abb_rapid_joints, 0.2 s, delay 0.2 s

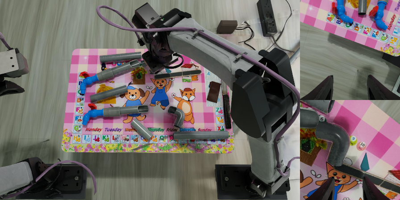R joints 39 129 104 -60 3 6, 360 -26 68, 12 2 -99, 55 -83 5, 32. L joints 22 84 76 -83 20 92, 244 350 202, 11 -32 -94, -94 -35 1, 40. Camera 55 7 715, 27 0 -96, 0 -100 0
T_ROB_R: MoveAbsJ [39.4,128.6,104.5,-59.9,3.3,5.7], vmax, fine, tool0;
T_ROB_R: g_MoveTo 32.1;
T_ROB_L: MoveAbsJ [22.3,84.2,75.8,-82.7,19.9,92.5], vmax, fine, tool0;
T_ROB_L: g_MoveTo 39.7;

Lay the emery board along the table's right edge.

T_ROB_R: MoveAbsJ [36.4,124.8,102.1,-63.0,0.3,-19.5], vmax, fine, tool0;
T_ROB_R: g_MoveTo 30.4;
T_ROB_L: g_MoveTo 40.3;
